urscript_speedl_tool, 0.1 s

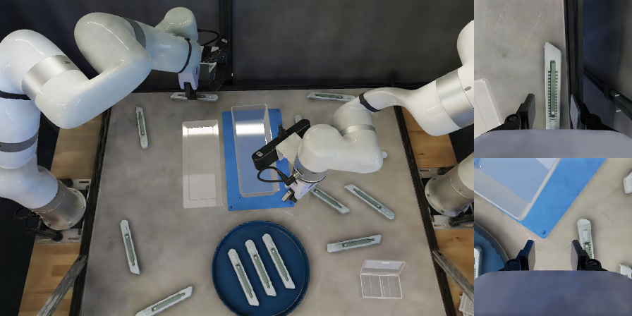R 160 899 332, -1 100 1, 76 0 65, 45. L -147 937 688, 0 100 0, 7 0 100, 46. Camera 978, -1 90 43, 100 1 0

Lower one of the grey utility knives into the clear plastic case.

speedl(in_tool([-0.124, 0.147, 0.050, 0.06, -0.02, -0.60]), a=5) # right
rq_move(130) # right
speedl(in_tool([0.000, 0.000, 0.000, 0.00, 0.00, 0.00]), a=5) # left
rq_move(127) # left
